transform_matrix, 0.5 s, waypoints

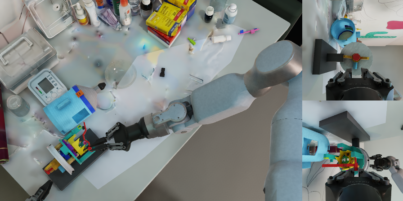R 448 15 149, 32 91 -27, -94 34 4, 10. L 440 185 121, 38 -92 -2, 1 -1 100, 25. Camera 126 24 1280, 28 -21 -94, -59 -81 0
right matrix: -0.126 -0.940 0.318 0.448 -0.241 0.340 0.909 0.015 -0.962 0.038 -0.269 0.149; gripper: 0.010
left matrix: 0.925 0.010 0.381 0.440 0.381 -0.014 -0.924 0.185 -0.004 1.000 -0.017 0.121; gripper: 0.025

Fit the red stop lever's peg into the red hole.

right matrix: -0.129 -0.937 0.323 0.449 -0.237 0.346 0.908 0.013 -0.963 0.041 -0.267 0.141; gripper: 0.000
left matrix: 0.925 0.011 0.380 0.440 0.380 -0.015 -0.925 0.185 -0.005 1.000 -0.018 0.121; gripper: 0.026
